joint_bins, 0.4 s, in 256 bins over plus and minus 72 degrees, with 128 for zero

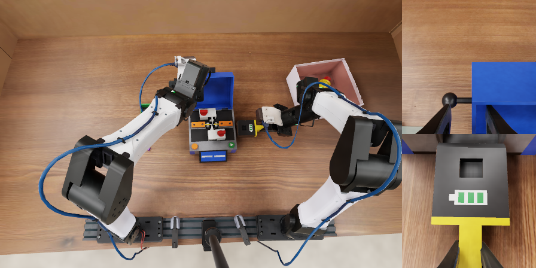R joints -7 113 67 -49 -34 -100, 326 -196 33, 0 58 -82, 100 1 1, 16. L joints -30 107 74 -19 -22 -23, 448 69 126, 68 3 -73, 3 -100 -2, 29. Camera 63 31 787, 31 -1 -95, -1 -100 0

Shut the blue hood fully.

128 128 128 128 128 128 3 125 122 128 125 127 127 79
